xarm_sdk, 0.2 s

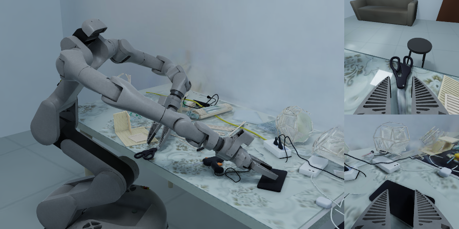R 854 -152 39, 78 36 -51, 42 -91 0, 63. L 326 -47 41, -14 -73 -67, -98 19 -1, 55. Camera 970 -1610 792, -32 88 -34, 94 34 0
right.set_servo_cartesian([854.5, -151.7, 38.9, -179.7, -59.1, 24.3])
right.set_gripper_position(445)
left.set_servo_cartesian([325.6, -46.5, 40.5, -179.4, -47.7, -101.7])
left.set_gripper_position(391)

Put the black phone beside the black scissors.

right.set_servo_cartesian([854.6, -151.9, 39.2, -179.9, -59.1, 24.4])
right.set_gripper_position(447)
left.set_servo_cartesian([333.2, -10.0, 72.1, -179.4, -47.5, -101.6])
left.set_gripper_position(400)
